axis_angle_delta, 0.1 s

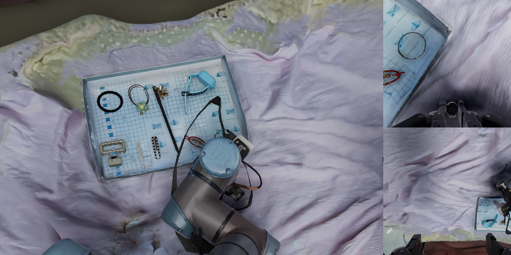R 375 -333 456, 48 2 -88, 0 100 2, 88. L 505 -49 31, 11 -5 -99, -81 -58 -7, 20. Camera 126 94 1396, 36 -8 -93, -21 -98 0

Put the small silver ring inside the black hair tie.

left position: -0.1 0.2 1.6; rotation: -0.05 0.99 -0.11 0.1; gripper: 0.0
